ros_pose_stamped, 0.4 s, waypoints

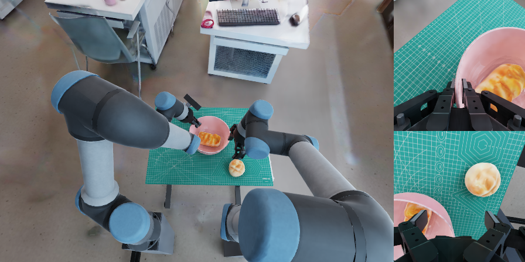R 340 -111 127, -4 20 -98, -99 -17 1, 85. L 497 49 78, 21 -47 -86, -77 -62 15, 8. Camera -94 49 1002, 51 0 -86, 4 -100 2
right_pose: {position: {x: 0.3402, y: -0.1108, z: 0.1272}, orientation: {x: -0.759, y: 0.643, z: 0.080, w: 0.062}}
right_gripper: {position: 0.0847}
left_pose: {position: {x: 0.4972, y: 0.0490, z: 0.0782}, orientation: {x: 0.878, y: -0.397, z: 0.200, w: 0.178}}
left_gripper: {position: 0.0082}

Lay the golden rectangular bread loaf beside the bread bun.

right_pose: {position: {x: 0.3451, y: -0.1064, z: 0.1334}, orientation: {x: -0.760, y: 0.641, z: 0.080, w: 0.064}}
right_gripper: {position: 0.0850}
left_pose: {position: {x: 0.4969, y: 0.0498, z: 0.0752}, orientation: {x: 0.879, y: -0.396, z: 0.197, w: 0.177}}
left_gripper: {position: 0.0000}
